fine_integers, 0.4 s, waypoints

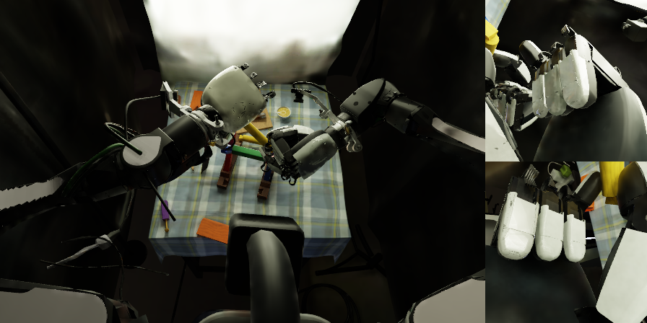R 359 -21 193, 31 49 -82, 87 -50 4, 16, tips 45 93 66, 46 51 71, 24 75 6, 38 73 -9, 50 73 -26. L 378 39 266, 21 -41 -89, 60 -66 45, 29, tips 38 -100 72, 39 -44 74, 23 -73 11, 38 -73 -4, 48 -73 -18. Camera -12 25 755, 50 1 -86, 3 -100 1
35921,-2083,19305,-23777,-13985,-7802,1648,4466,9347,6597,4565,5052,7105,2389,7546,556,3817,7286,-876,4965,7268,-2598,37772,3922,26557,24950,9289,775,2899,3786,-9970,7221,3882,-4413,7447,2292,-7270,1126,3816,-7255,-354,4759,-7308,-1830

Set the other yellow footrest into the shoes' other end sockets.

35918,-2086,19297,-23804,-13973,-7789,0,4466,9354,6598,4565,5048,7107,2389,7546,555,3816,7286,-878,4962,7267,-2602,37957,3966,25373,25066,9211,842,3557,3794,-9895,7205,3885,-4483,7423,2297,-7271,1133,3818,-7256,-351,4759,-7308,-1830
